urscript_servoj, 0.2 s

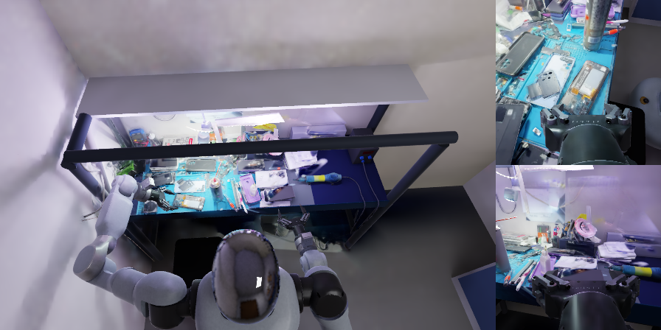R joints -105 72 32 128 13 -13 -1, 425 -220 129, 96 15 -24, 16 -99 2, 102. L joints 27 -31 15 -67 -15 10 73, 531 333 36, 15 -55 -82, -96 -27 0, 85. Camera -133 3 1338, 55 -3 -83, -6 -100 0
servoj([-1.8300, 1.2531, 0.5546, 2.2330, 0.2184, -0.2277, -0.0227]) # right
rq_move(0) # right
servoj([0.4708, -0.5422, 0.2546, -1.1643, -0.2623, 0.1815, 1.2792]) # left
rq_move(43) # left

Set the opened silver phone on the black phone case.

servoj([0.3562, -0.6531, 0.3154, -1.0304, -0.1793, 0.0092, 1.4190]) # left
rq_move(41) # left
